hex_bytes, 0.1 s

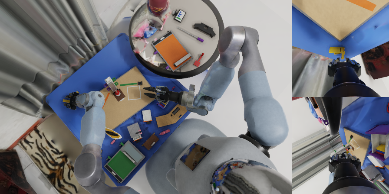R 3 1163 211, -95 21 23, 6 85 -53, 39. L -443 1272 176, -70 70 10, -15 -1 -99, 33. Camera 1304, 0 99 15, 100 0 0

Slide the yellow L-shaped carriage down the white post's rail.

8008008008008008009FD8087FE80480A8007F3FFF
